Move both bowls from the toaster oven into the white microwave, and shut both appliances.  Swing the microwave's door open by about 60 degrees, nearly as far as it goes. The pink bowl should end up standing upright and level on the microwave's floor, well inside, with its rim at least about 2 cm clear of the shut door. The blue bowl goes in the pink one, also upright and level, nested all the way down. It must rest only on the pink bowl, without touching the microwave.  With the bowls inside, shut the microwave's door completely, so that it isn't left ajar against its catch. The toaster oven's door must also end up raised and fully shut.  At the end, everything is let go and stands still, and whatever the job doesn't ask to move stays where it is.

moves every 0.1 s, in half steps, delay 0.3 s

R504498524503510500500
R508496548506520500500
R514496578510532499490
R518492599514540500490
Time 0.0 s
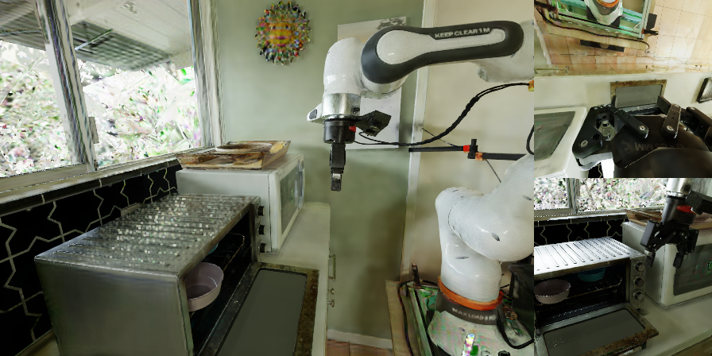C512 R539540393490597479475478406089e660486372

R518492594513538502492
R520490595514538500494
R520490598514540500494
R518492591514538500495
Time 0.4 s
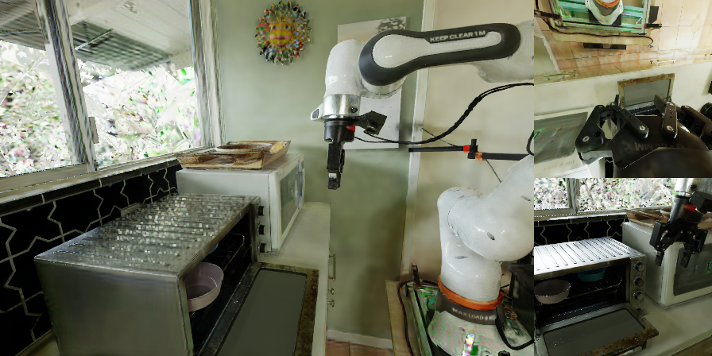C512 R540540402488598484462481409079e659486369

R518490594514538500494
R520490598514540500494
R518490591513538499495
R518490596513538499494
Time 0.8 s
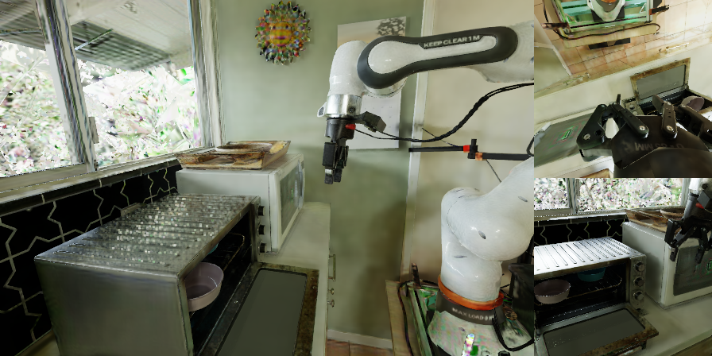C512 R543539415485599492446485417072e658486365

R517490601514540497494
R514490595514538497495
R514488601513538496494
R515486605513540496494
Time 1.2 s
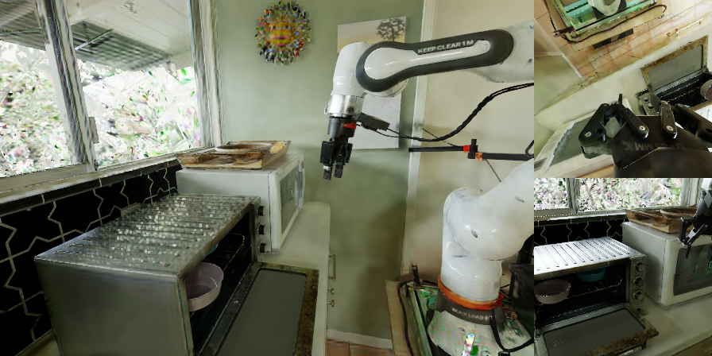C512 R546539427484599500432489427062e656486361

R514486598511538497495
R514488601511540497494
R515488605513540496494
R514488598513538496495
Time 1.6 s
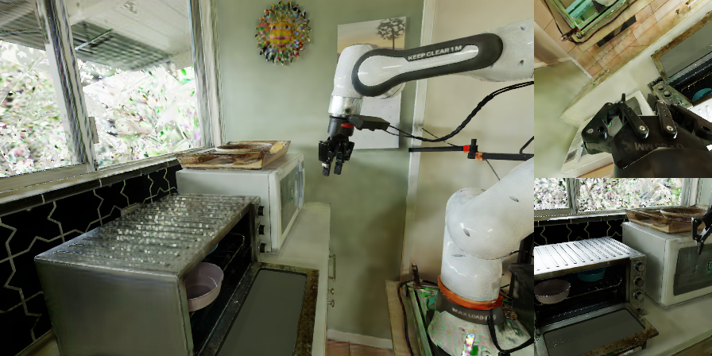C512 R548538439485598509420493441054e652485359

R515486602513538496494
R517486606513540496494
R515486599513538496495
R514488603513536496494
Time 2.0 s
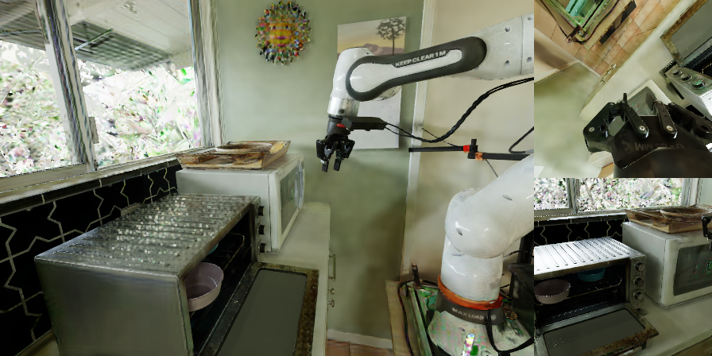C512 R551537452487598516410495456047e647482359

R511492606514536497494
R511492609514536497495
R508500612517532497495
R505506615518526499495
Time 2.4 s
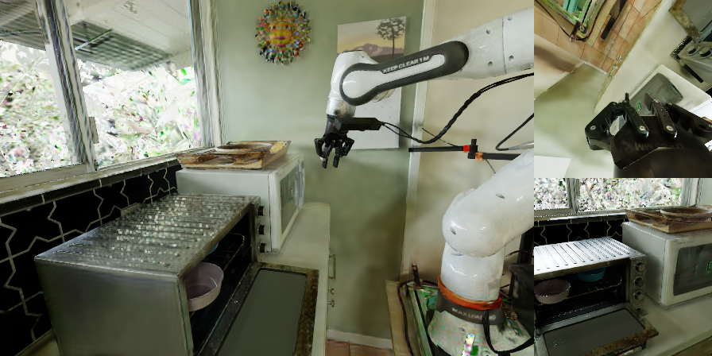C512 R553537465490597524404497473037e641480360

R502512615521522499495
R503510592517518497500
R500516589517512497500
R496520593520506500500
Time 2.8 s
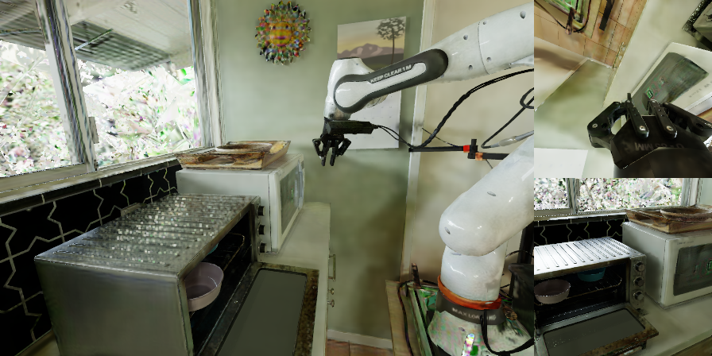C512 R555537479493594532401497487030e635477363

R494526600523504500500
R497524583520502500500
R497536581520498500500
R493540582523492500500
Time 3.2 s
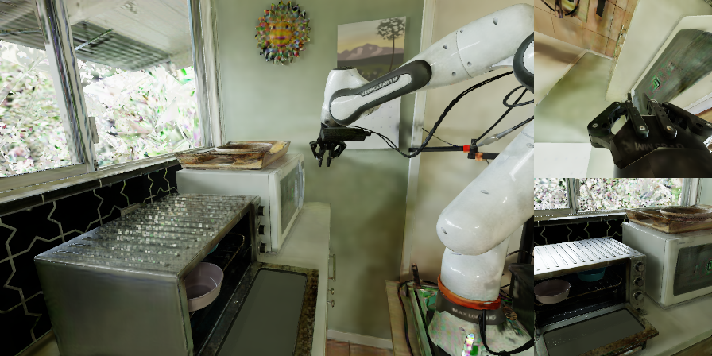C512 R554540491493591541400497491030e629475368

R493546588527490502500
R496540571520492500500
R495546572521488502500
R490546576524486502500
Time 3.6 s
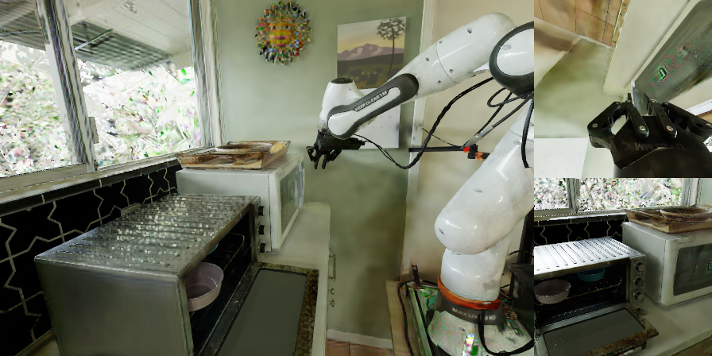C512 R552545503491586550401496488030e625473373

R487552585527482502500
R492544566520486500500
R490546565520486500500
R489538563520486500500
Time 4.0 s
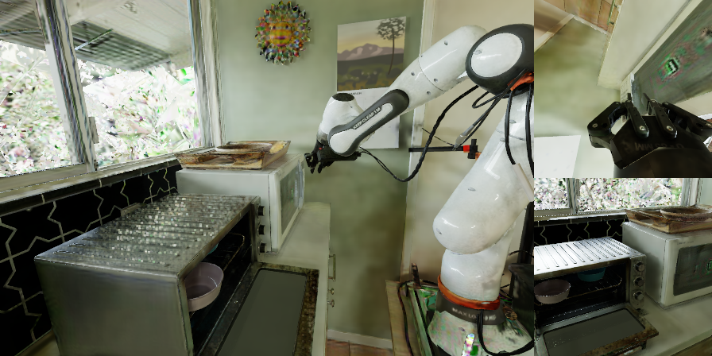C512 R550551513485580559402496481030e620473379

R488536562520486503500
R489534558517488503500
R488528551514490503500
R489514541510494502500
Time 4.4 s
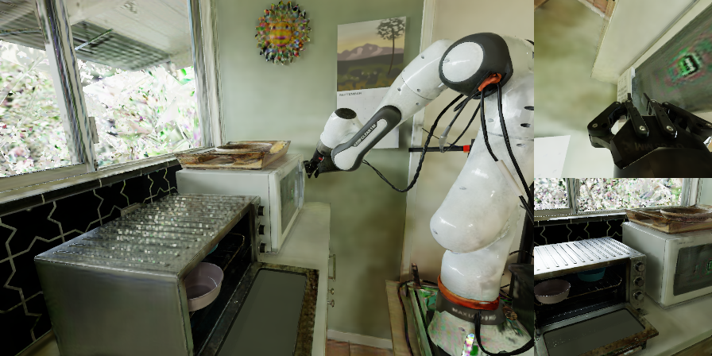C512 R548558521480573565404498473030e615473388

R488508539508494500500
R488504537507496502500
R488504534508496503500
R490506535508496503500
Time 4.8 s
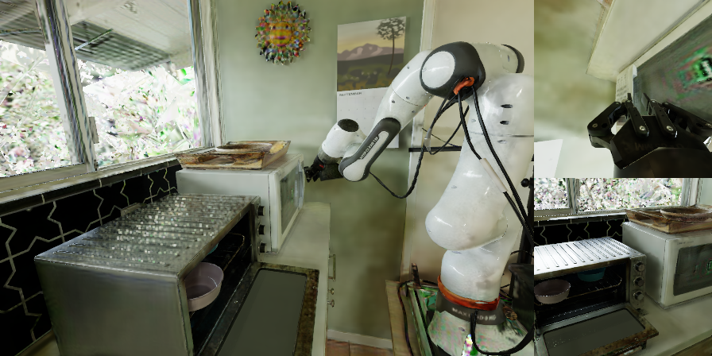C512 R548563526476569568405499468030e611474395

R492506535507494502500
R491506537507494502500
R488506534506496503500
R488502528506496503500
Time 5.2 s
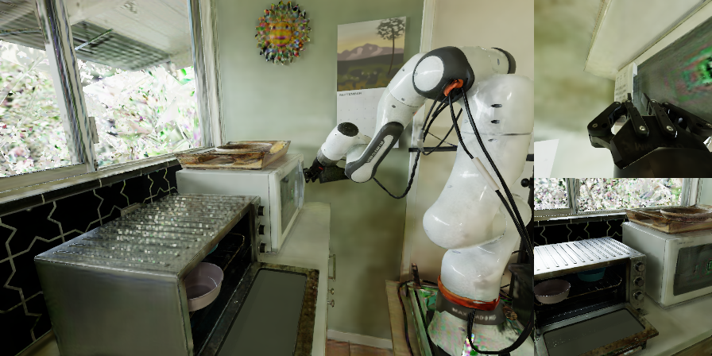C512 R547565528474567570406500466030e610474399

R491498525
R495496521
R495496518
R498496516
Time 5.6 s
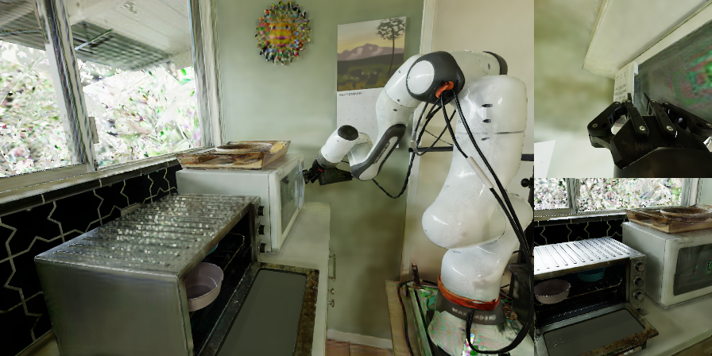C512 R546566530473565571407501464030e609475403

R498496516
R498496513
R500498508
R499500504
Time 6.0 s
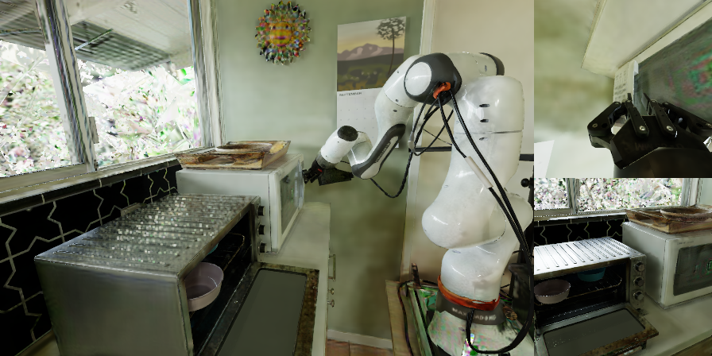C512 R546566531473564571407500464030e609476404

hold
hold
hold
hold
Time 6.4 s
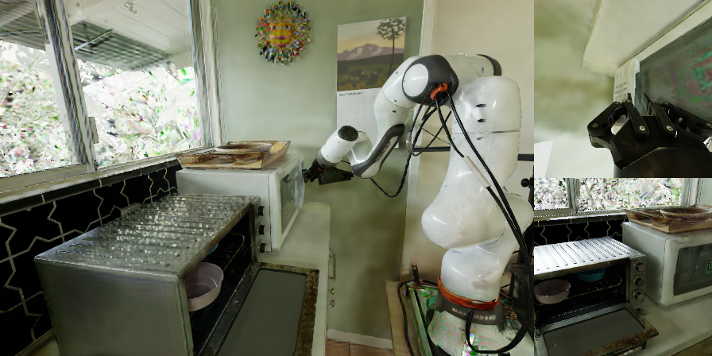C512 R546566533472564571407500463030e609476406

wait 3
R497508514
R494518531
R491526548
R488534559
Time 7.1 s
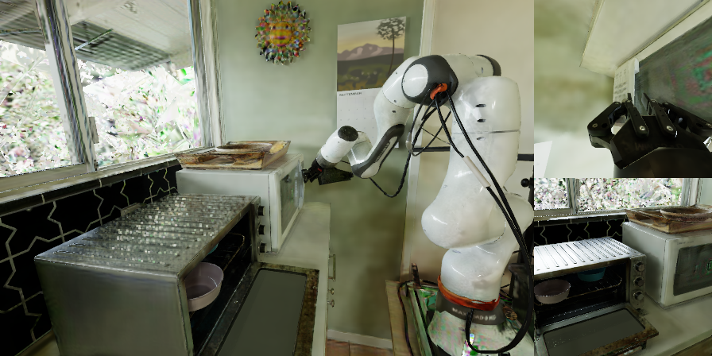C512 R546566533472564571407500463030e608476406

R486536561
R485532556
R488522548
R489512538
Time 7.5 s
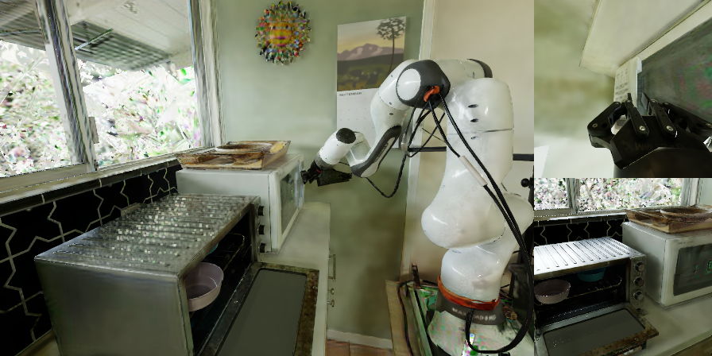C512 R545568537472564572407500463030e607478411

R492504530
R494500525
R495498518500500500471
R497500511500500500471
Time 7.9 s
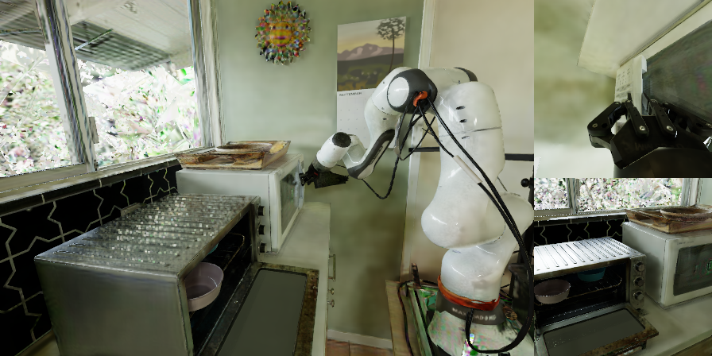C512 R544572544472564572407500464030e605481417

R500502508499500499473
R510502513500502497483
R515502516501502496489
R515502516501502496489
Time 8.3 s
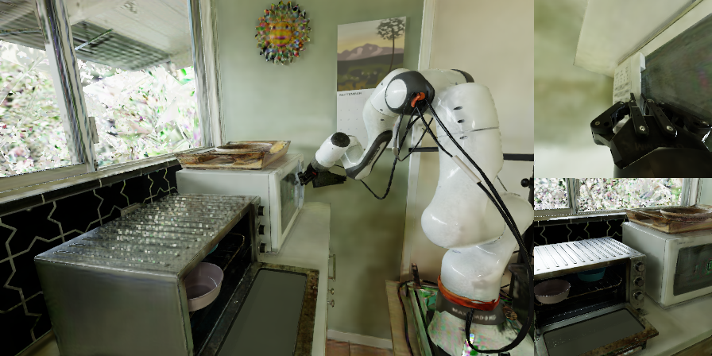C512 R542572544471564571407498463014e605482418

R515502516501502496489
R515502516
R515502516
R515502516
R515502516
R521502507501506496490
R527502499501510496490
R540502492501514496490
R553502488503518494490
R580502473502526493490
